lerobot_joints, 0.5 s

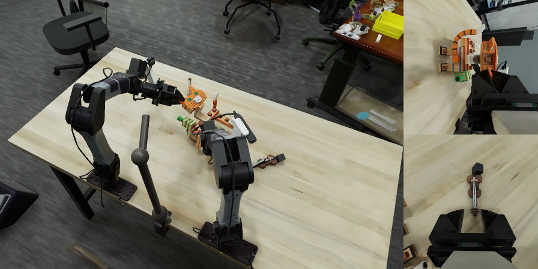R joints 38 95 52 -40 49 74, 313 -181 54, 52 -54 -66, -66 -75 10, 45. L joints 10 87 59 -26 69 -27, 360 133 199, 38 -88 -29, -6 -34 94, 5. Camera -382 -345 1064, 56 29 -78, 47 -88 0
{"right_j1.pos": 38.2, "right_j2.pos": 95.3, "right_j3.pos": 52.2, "right_j4.pos": -40.4, "right_j5.pos": 48.7, "right_j6.pos": 74.1, "right_grip.pos": 49, "left_j1.pos": 10.0, "left_j2.pos": 87.1, "left_j3.pos": 59.0, "left_j4.pos": -26.1, "left_j5.pos": 68.9, "left_j6.pos": -26.8, "left_grip.pos": 6}

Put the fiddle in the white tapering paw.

{"right_j1.pos": 33.8, "right_j2.pos": 96.8, "right_j3.pos": 48.7, "right_j4.pos": -31.7, "right_j5.pos": 49.2, "right_j6.pos": 67.2, "right_grip.pos": 49, "left_j1.pos": 10.0, "left_j2.pos": 87.1, "left_j3.pos": 59.0, "left_j4.pos": -26.1, "left_j5.pos": 68.9, "left_j6.pos": -26.8, "left_grip.pos": 0}
